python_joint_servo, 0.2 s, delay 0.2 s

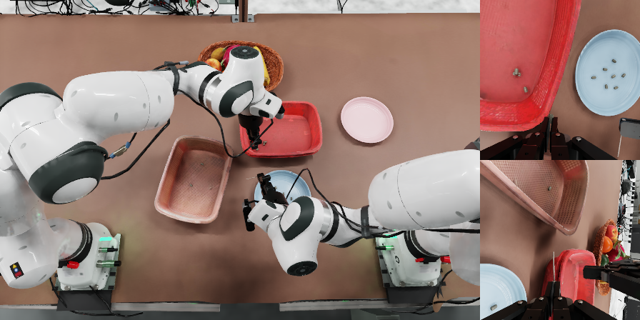R joints 72 9 14 -142 -86 127 53, 190 -45 135, 79 21 -58, 56 15 82, 4. L joints -60 28 5 -102 -22 123 30, 306 -25 131, -29 -10 -95, -92 -26 30, 5. Camera -89 23 1049, 35 0 -94, -1 -100 0
right.servo_j([1.256, 0.149, 0.245, -2.479, -1.503, 2.221, 0.923])
right.gripper.move(0.004)
left.servo_j([-1.055, 0.485, 0.092, -1.785, -0.388, 2.148, 0.527])
left.gripper.move(0.005)

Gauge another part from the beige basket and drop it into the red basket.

right.servo_j([1.256, 0.149, 0.245, -2.480, -1.503, 2.221, 0.923])
right.gripper.move(0.000)
left.servo_j([-1.083, 0.678, 0.124, -1.556, -0.279, 2.150, 0.451])
left.gripper.move(0.000)
